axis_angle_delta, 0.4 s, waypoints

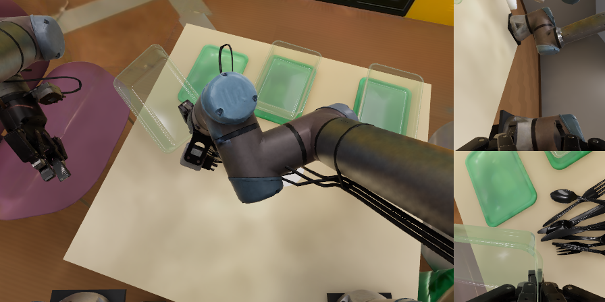R 420 64 121, 32 26 -91, -67 -62 -41, 3. L 287 333 187, -80 -53 -27, -35 6 93, 46. Camera 67 -5 769, 42 -1 -91, -1 -100 0

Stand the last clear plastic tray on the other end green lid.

right position: 8.9 -0.3 -1.6; rotation: 0.38 0.30 -0.88 36.8; gripper: 0.0
left position: 0.0 0.0 0.0; rotation: 0.16 -0.91 0.38 0.1; gripper: 4.6
